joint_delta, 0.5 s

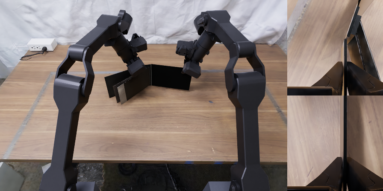R joints 6 134 131 -80 -21 -71, 471 -143 120, 9 37 -93, 98 -22 1, 2. L joints -16 132 128 -66 18 47, 488 50 126, 22 -39 -89, -91 -41 -5, 2. Camera -149 17 628, 69 1 -73, 0 -100 -1

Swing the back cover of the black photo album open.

R500503503503502507498 L503519530485507517498
